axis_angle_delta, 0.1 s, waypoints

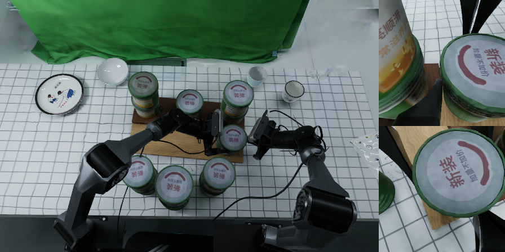R 318 -243 81, 25 53 -81, 90 -43 0, 0. L 318 -160 81, -3 -83 -56, -100 6 -3, 92. Camera 12 -29 938, 38 0 -93, 4 -100 2

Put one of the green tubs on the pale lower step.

right position: 0.0 0.0 0.0; rotation: 0.40 -0.64 -0.66 0.1
left position: -0.4 -0.2 -0.2; rotation: -0.59 0.65 -0.48 1.3; gripper: 9.9
